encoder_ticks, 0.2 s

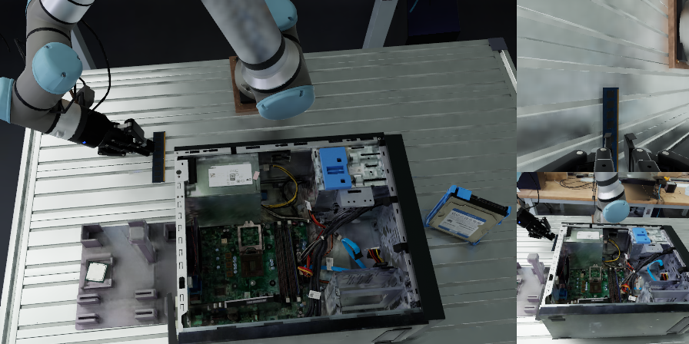R joints 5 -69 116 -92 -85 -87, 179 -286 33, 1 70 -71, 1 71 70, 17. Camera 751 -93 974, -46 4 -89, 10 100 0
2109,1259,3369,1006,1077,1057,17

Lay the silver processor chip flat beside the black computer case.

2137,1172,3369,1015,1087,1088,35
